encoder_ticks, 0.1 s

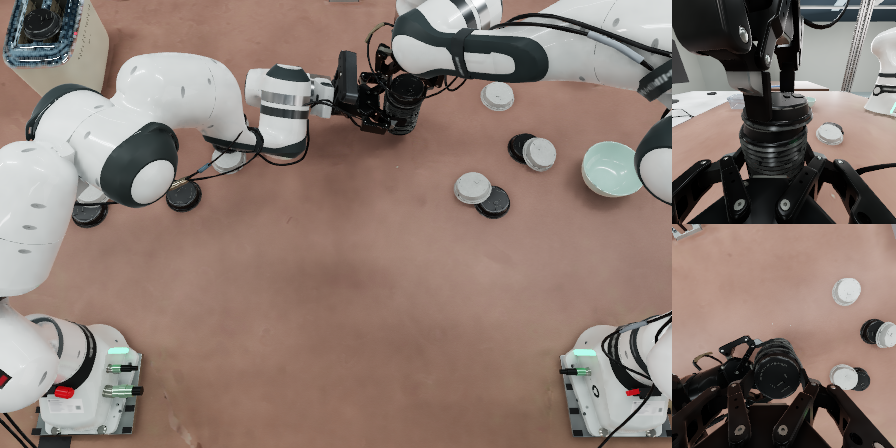R joints 32 29 5 -93 -4 122 58, 548 -125 174, 0 -2 -100, -32 -95 2, 75. L joints -36 57 -6 -79 -108 130 139, 552 -128 102, 1 -97 -22, -100 -1 0, 84. Camera -97 15 1034, 36 1 -93, 0 -100 -1
2409,2378,2111,985,2005,3435,2704,75,1634,2702,1985,1144,817,3526,3635,84

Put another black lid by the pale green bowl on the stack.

2397,2383,2119,995,2020,3435,2673,35,1634,2702,1985,1144,817,3526,3635,73
